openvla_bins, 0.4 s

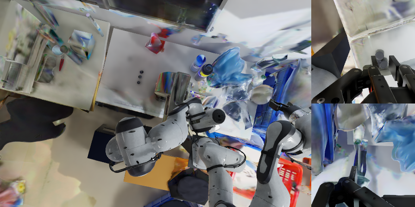R 637 -8 958, 8 -42 91, -98 -18 0, 88. L 295 91 1216, -1 8 100, 43 -90 8, 23. Camera 1326, 0 -8 -100

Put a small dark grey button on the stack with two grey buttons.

128 128 128 128 128 128 255 128 129 147 128 128 128 66
